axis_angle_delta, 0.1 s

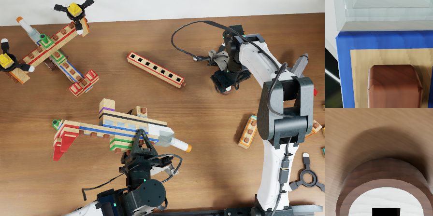R 441 -215 36, 0 0 -100, 45 -89 0, 76. L 222 90 198, 99 2 -13, -12 54 -83, 32. Camera 30 27 893, 36 -1 -93, -5 -100 -1

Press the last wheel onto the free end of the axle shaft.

right position: -0.7 -0.1 -1.8; rotation: 0.16 0.79 0.59 1.7; gripper: 7.6
left position: 0.0 0.0 0.0; gripper: 0.0
